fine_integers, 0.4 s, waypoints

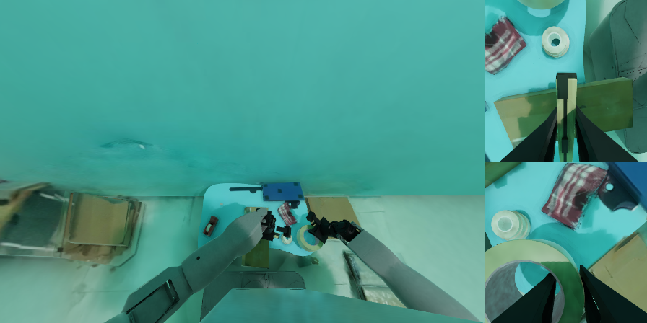R 366 -302 65, 26 33 -91, 77 -64 -1, 31. L 337 -70 106, -6 -22 -97, -97 25 0, 22. Base. Camera 160 61 932, 60 0 -80, 0 -100 0
36590,-30239,6501,-26213,-12278,-5680,3118,33682,-7048,10599,18016,-23357,2052,2237,0,0,0

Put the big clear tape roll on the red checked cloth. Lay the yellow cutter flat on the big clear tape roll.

36190,-30440,3501,-26234,-12259,-5678,0,33882,-6848,10599,18092,-23230,2144,0,-32,-28,-4
